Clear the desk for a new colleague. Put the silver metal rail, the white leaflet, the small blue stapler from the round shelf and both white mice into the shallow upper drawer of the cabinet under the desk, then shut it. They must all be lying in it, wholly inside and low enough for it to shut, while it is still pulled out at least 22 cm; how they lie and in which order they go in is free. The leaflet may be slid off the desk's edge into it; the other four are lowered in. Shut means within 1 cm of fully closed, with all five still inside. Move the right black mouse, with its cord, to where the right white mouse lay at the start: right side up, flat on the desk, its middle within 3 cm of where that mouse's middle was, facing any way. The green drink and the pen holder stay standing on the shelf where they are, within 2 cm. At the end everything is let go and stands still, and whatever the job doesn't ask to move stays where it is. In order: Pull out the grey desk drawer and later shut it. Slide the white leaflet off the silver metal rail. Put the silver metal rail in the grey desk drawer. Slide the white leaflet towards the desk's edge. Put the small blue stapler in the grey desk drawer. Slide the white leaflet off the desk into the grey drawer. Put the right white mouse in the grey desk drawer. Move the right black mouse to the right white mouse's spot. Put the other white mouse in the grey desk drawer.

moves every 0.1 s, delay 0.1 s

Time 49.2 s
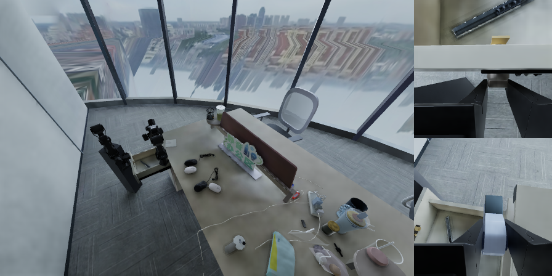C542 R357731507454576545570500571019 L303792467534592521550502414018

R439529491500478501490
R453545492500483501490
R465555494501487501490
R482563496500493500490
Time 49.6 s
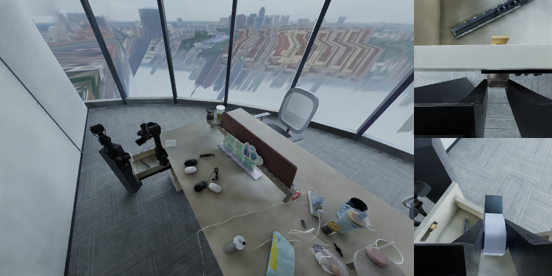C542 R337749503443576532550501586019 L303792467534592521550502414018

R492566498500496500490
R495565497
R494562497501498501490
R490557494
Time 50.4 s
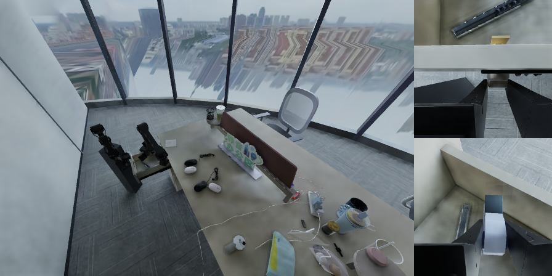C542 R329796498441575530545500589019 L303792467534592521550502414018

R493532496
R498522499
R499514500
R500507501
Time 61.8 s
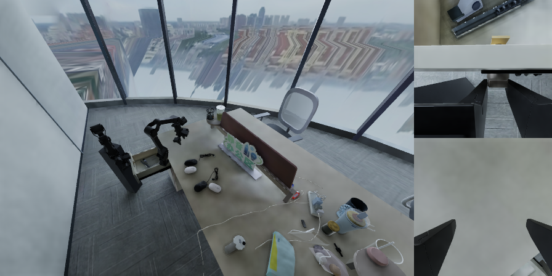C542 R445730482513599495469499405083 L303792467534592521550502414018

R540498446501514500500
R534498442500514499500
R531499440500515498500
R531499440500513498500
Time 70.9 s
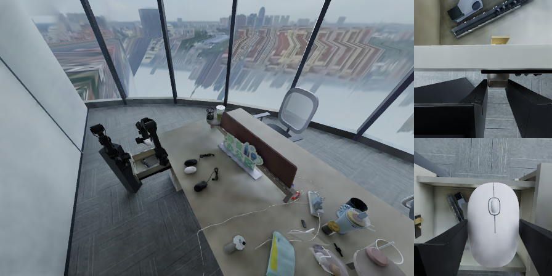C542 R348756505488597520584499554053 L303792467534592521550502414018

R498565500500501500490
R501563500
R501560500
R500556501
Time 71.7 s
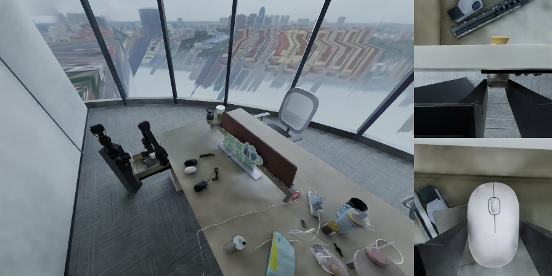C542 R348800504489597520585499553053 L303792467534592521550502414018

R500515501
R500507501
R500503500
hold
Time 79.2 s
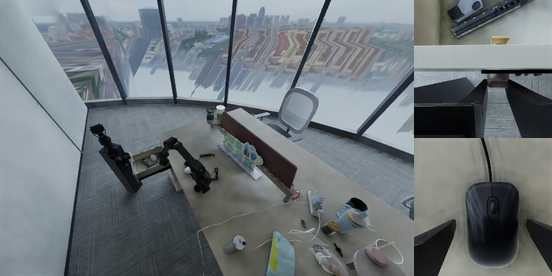C542 R487752385510599509555502417083 L303792467534592521550502414018

hold
R500500500500501499461
R500500500500501499461
R500500501500500500475
R500500500500500500491
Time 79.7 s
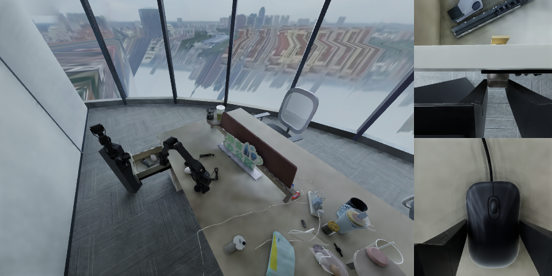C542 R487752385510599509555502416054 L303792467534592521550502414018

R500500500500500500491
R500500500500500500491
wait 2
R499494499
R497488498
R500477496
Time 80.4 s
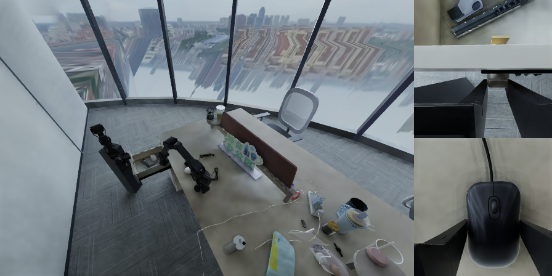C542 R487750385510599509554502416054 L303792467534592521550502414018

R503468494500498500490
R519472494499501499490
R533480494499505498490
R548492495499507498490
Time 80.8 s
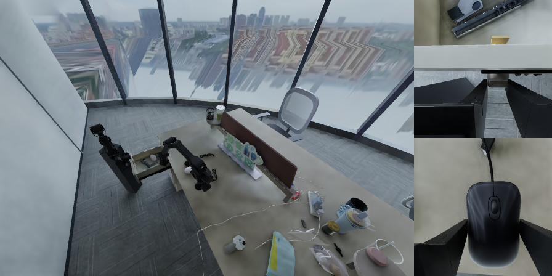C542 R494740382512599507553500415054 L303792467534592521550502414018

R555497495499507498490
R545508497499505499490
R533517501500503501490
R518524502
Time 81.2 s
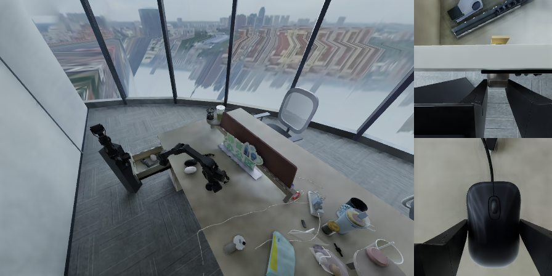C542 R512744381513599506547499412054 L303792467534592521550502414018

R511524503501500502490
R506518502
R503512501
R501505501
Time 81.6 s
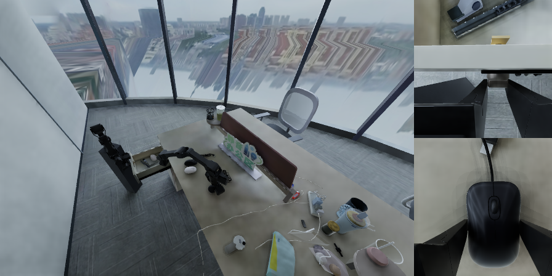C542 R514751382511599507547501412054 L303792467534592521550502414018

R500502500
hold
hold
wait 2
R500500500500500500525
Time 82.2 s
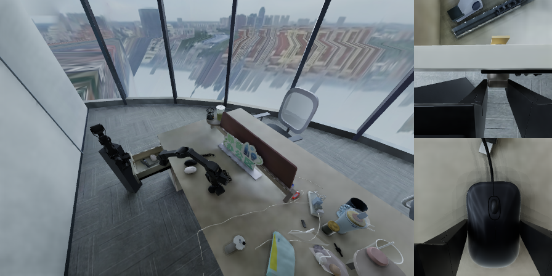C542 R514752382511599506547501412054 L303792467534592521550502414018

R500500501501500500525
R500500500500500500518
hold
hold
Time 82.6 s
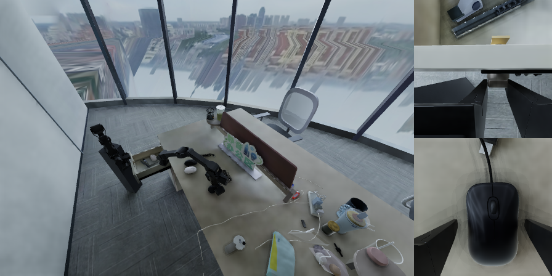C542 R514752382511599507547501412078 L303792467534592521550502414018

hold
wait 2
R499494499500500500506
R497488499500500499506
R493474497499500497500
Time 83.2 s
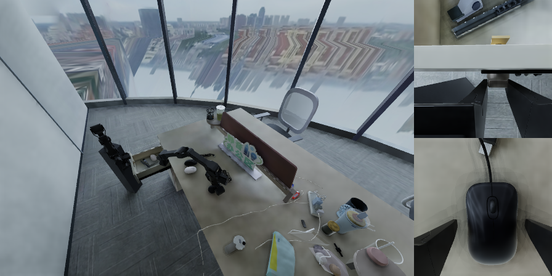C542 R514750382511599507547501412084 L303792467534592521550502414018

R489464496498500496500
R487464497498500496500
R485469500498500497500
R475480513500504501500
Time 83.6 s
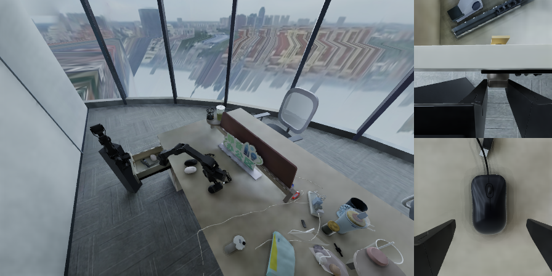C542 R509736380516599504546496411084 L303792467534592521550502414018

R464486524501508504500
R454494533501511506500
R450497538501512506500
R448499541501511507500
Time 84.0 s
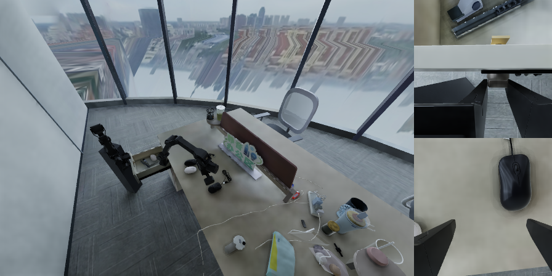C542 R492731392510599503535499406084 L303792467534592521550502414018

R448499541501510507500
R449499541500509507500
R449500541499509507500
R456500535499507506500
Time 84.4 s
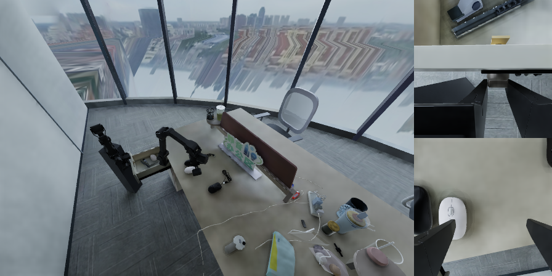C542 R470730411499600502520502402084 L303792467534592521550502414018

R462500529499505505500
R474499519499503503500
R483500513
R492500506
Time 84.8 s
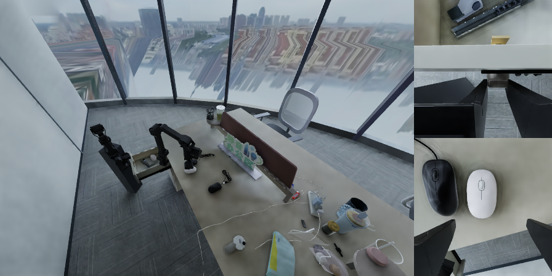C542 R461729418496600501517502401084 L303792467534592521550502414018

R497500502
hold
hold
R503506500
R505512500500501501500
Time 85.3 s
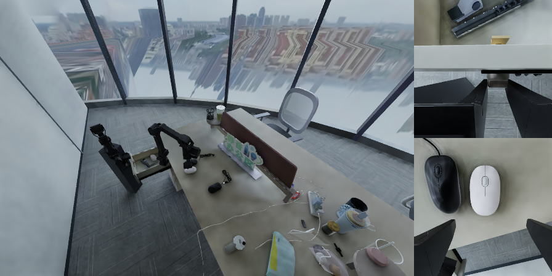C542 R460730419496600501517501401084 L303792467534592521550502414018

R509525501
R513534501
R509534500
R505528500
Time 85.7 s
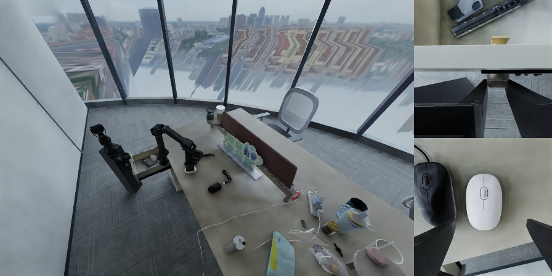C542 R464741419495600501516501401084 L303792467534592521550502414018

R501522499
R500518498
R501511495
R501505493
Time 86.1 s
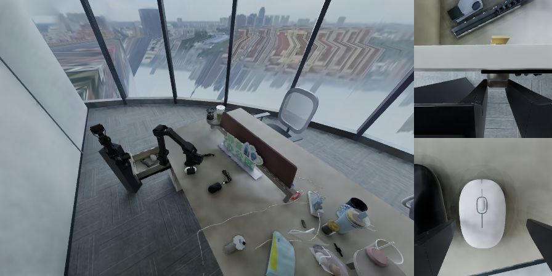C542 R464748418495600501516502401084 L303792467534592521550502414018

R501504497
R500506502
R499509503
R499510500
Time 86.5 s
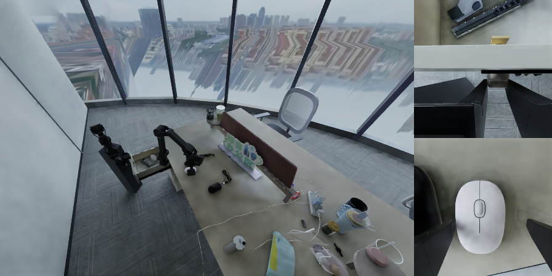C542 R464751418495600501516502401084 L303792467534592521550502414018

R500506499
R500502500
hold
hold
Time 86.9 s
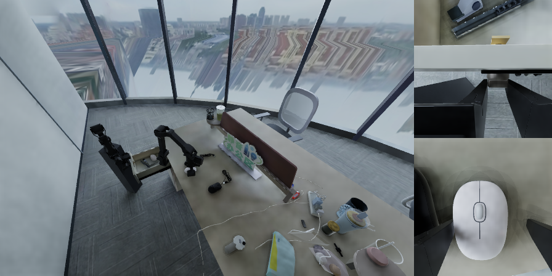C542 R464752418495600501516502401084 L303792467534592521550502414018

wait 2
R500501500500500500461
R500500500500500500461
R500500500500500500476
R500500499500500500491
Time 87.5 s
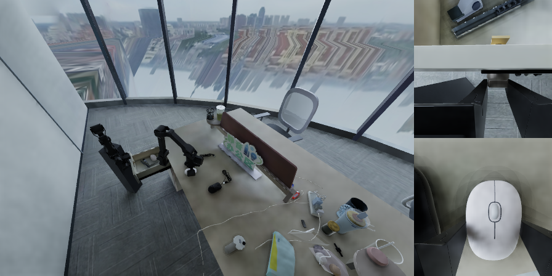C542 R464752418495600501516502401054 L303792467534592521550502414018

R500500500500500500491
R501500500500500500491
R499493500
R498486499
R497471499
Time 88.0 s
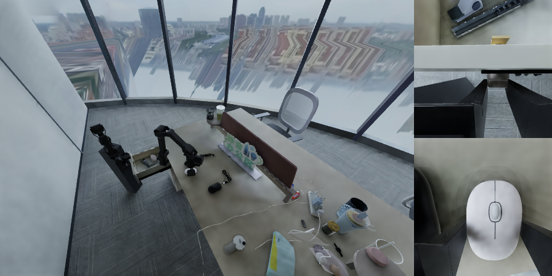C542 R464750418495600501516502401054 L303792467534592521550502414018

R496459498
R497461502500498500490
R497469507500496500490
R497481527500491500490
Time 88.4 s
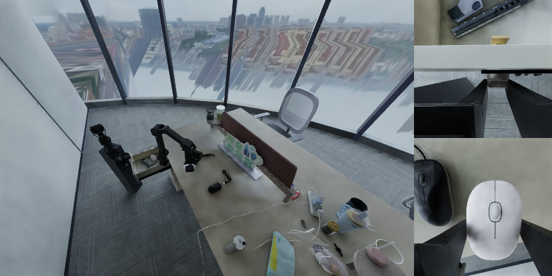C542 R463735419494600501518502402054 L303792467534592521550502414018

R497488543500487500490
R496496559500481500490
R497500566500477500490
R492502570500474500490
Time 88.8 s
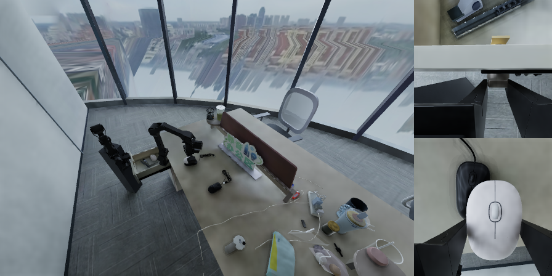C542 R462733440494600499542501409054 L303792467534592521550502414018

R487501569500475499490
R479502566500475500490
R473501564500474500490
R465501560500473500490
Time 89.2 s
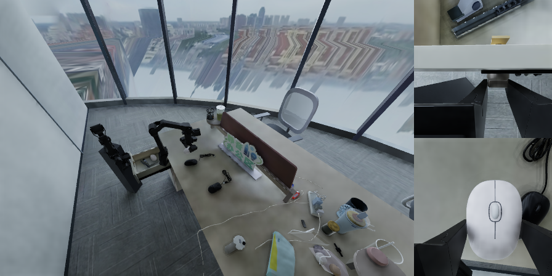C542 R455733467496600496572501430054 L303792467534592521550502414018

R459501557500473500490
R452502551500474500490
R448502546500474500490
R442502537500474500490
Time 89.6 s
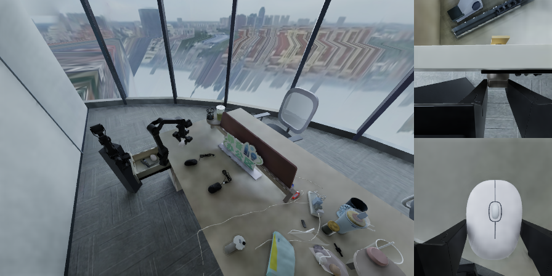C542 R437734489498600495592500462054 L303792467534592521550502414018

R438502531500474500490
R434502521500474500490
R432502515500474500490
R431502505500474500490
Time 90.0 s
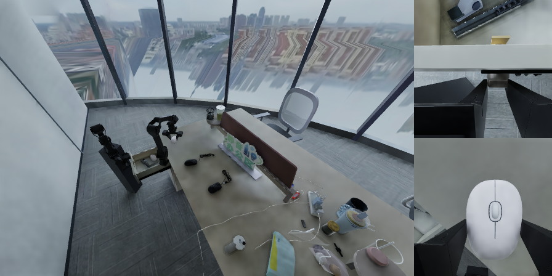C542 R411734499500600494600500498054 L303792467534592521550502414018

R430502497500474500490
R432502485500474500490
R435501477500474500490
R439506469500474500490
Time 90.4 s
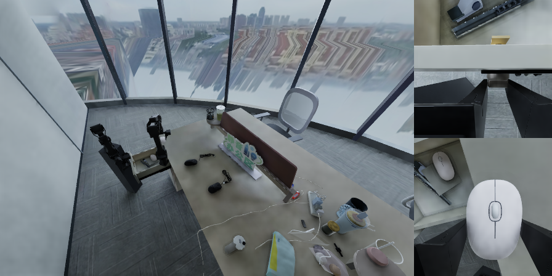C542 R384735495503600495594499534054 L303792467534592521550502414018

R441510464500474500490
R452526468500481500490
R461539475500487501490
R478556486500497500490
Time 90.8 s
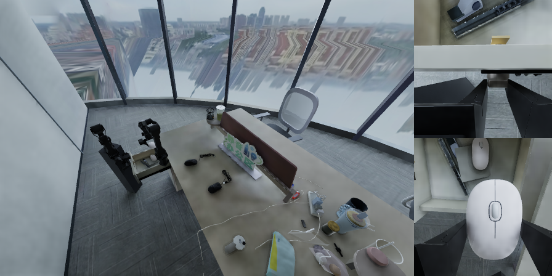C542 R364745483504600496581499558054 L303792467534592521550502414018

R489564493500503500490
R499568498500507500490
R499566500500507500490
R500562500500505500490
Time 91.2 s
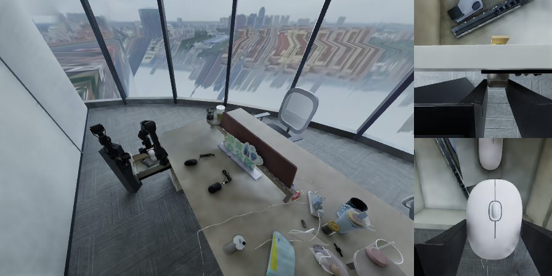C542 R362771481504600496584499554054 L303792467534592521550502414018

R500559500
R500556500
R500555500
R499544500
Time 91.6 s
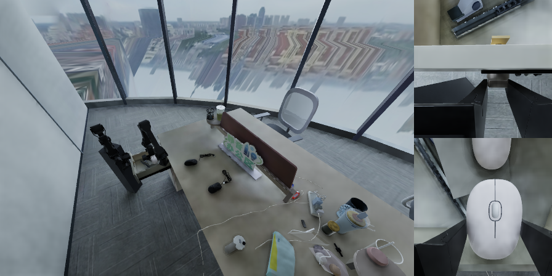C542 R362794480504600496586499551054 L303792467534592521550502414018

R499535501
R499523500
R499515500
R499507501
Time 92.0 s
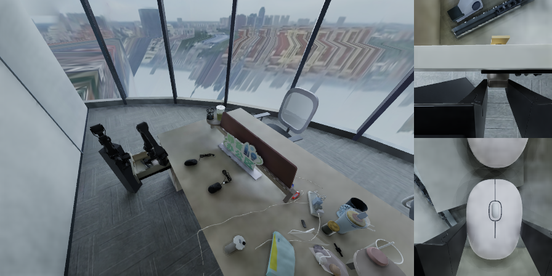C542 R362805480504600496586499551054 L303792467534592521550502414018

R500503500
hold
hold
hold
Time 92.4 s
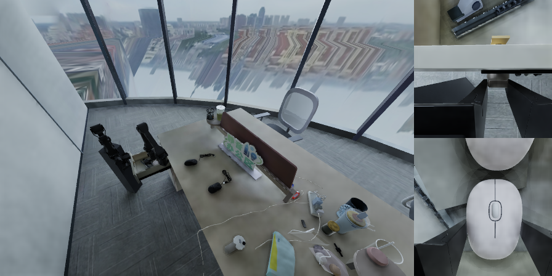C542 R362806480504600496586499551054 L303792467534592521550502414018

R500499500500500500517
R500499500500500500517
R500500500500500500513
hold
